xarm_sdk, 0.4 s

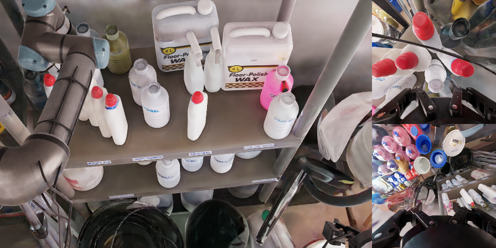R 379 -318 532, 50 1 -87, -3 100 0, 88. L 764 500 211, 16 -8 -98, 42 91 -1, 70. Camera 86 -46 1546, 38 11 -92, 28 -96 0
right.set_servo_cartesian([378.5, -318.2, 532.1, -179.9, 29.7, -178.3])
right.set_gripper_position(850)
left.set_servo_cartesian([764.4, 500.0, 211.3, -179.7, 10.1, 155.3])
left.set_gripper_position(677)

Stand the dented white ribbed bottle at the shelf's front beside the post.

left.set_servo_cartesian([763.7, 499.3, 191.4, -179.7, 10.1, 155.3])
left.set_gripper_position(293)
